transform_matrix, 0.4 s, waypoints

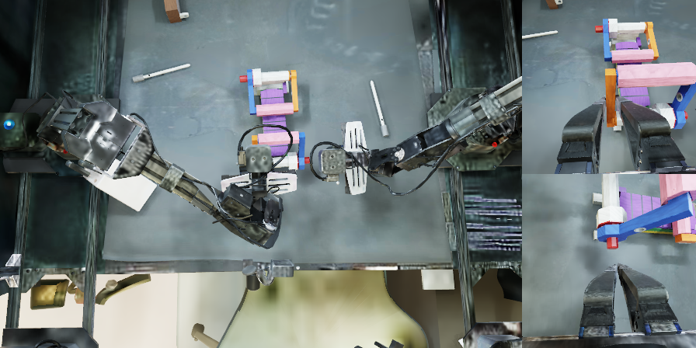R -75 -107 72, 19 61 -77, 96 5 27, 0. L -74 45 110, 80 5 -59, 6 -100 0, 11. Camera -291 28 1039, 18 1 -98, -1 -100 -1
right matrix: -0.208 0.960 0.186 -0.075 0.793 0.054 0.606 -0.107 0.572 0.274 -0.773 0.072; gripper: 0.000
left matrix: 0.590 0.064 0.805 -0.074 0.041 -0.998 0.049 0.045 0.806 0.004 -0.592 0.110; gripper: 0.011

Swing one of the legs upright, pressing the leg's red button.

right matrix: -0.214 0.960 0.183 -0.077 0.797 0.063 0.601 -0.114 0.565 0.274 -0.778 0.069
left matrix: 0.299 0.054 0.953 -0.088 0.015 -0.999 0.052 0.047 0.954 -0.002 -0.299 0.113; gripper: 0.000
